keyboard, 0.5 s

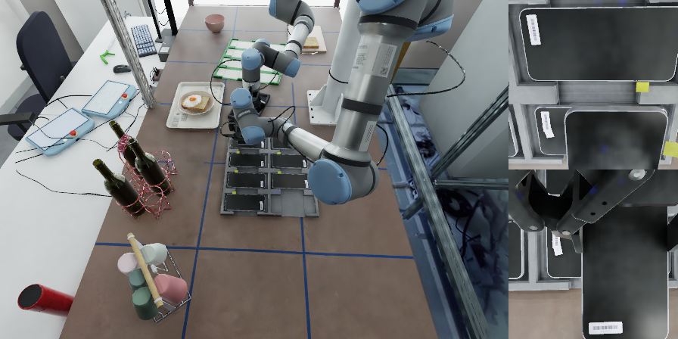R -19 898 954, 0 100 1, -100 0 4, 12. L -44 909 853, 2 94 34, -100 0 5, 76. Camera 995, -1 82 58, 100 1 0

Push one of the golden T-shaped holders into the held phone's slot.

R> a2 f1 w11 k4 z76 L> x40
